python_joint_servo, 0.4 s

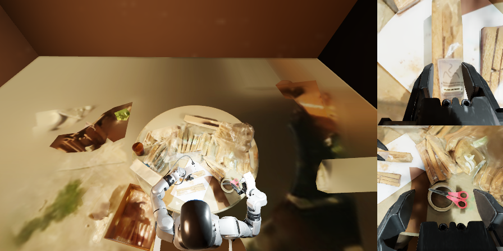R joints -1 -43 -42 -36 -6 79 84, 241 -276 186, 73 32 -60, 38 -92 -3, 84. L joints -69 32 -71 23 -45 42 -35, 335 -6 42, 16 -53 -84, -96 -29 1, 38. Camera -64 55 1100, 63 -4 -77, -4 -100 2
right.servo_j([-0.013, -0.749, -0.726, -0.623, -0.110, 1.383, 1.469])
right.gripper.move(0.084)
left.servo_j([-1.197, 0.557, -1.244, 0.404, -0.777, 0.740, -0.608])
left.gripper.move(0.038)

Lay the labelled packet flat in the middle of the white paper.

left.servo_j([-1.160, 0.510, -1.277, 0.515, -0.726, 0.634, -0.632])
left.gripper.move(0.022)
